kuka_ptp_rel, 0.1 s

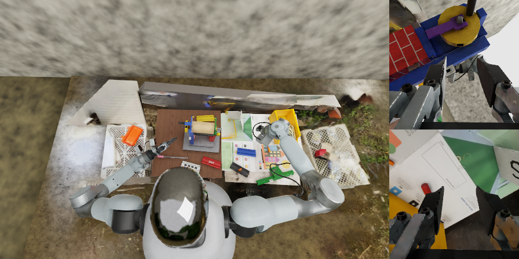R joints -9 16 -39 91 -39 29 -49, 483 -440 107, 29 3 -96, 54 82 19, 35. L joints 52 -38 24 -84 -106 0 63, 393 97 204, 48 -83 29, -48 3 88, 32. Camera 63 -34 1337, 33 1 -94, 3 -100 0

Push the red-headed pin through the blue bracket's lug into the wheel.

R: PTP_REL {A1 -1.41, A2 -0.76, A3 -1.16, A4 0.81, A5 -6.65, A6 -2.00, A7 3.37}
R: GRIP(35.9)
L: GRIP(34.3)
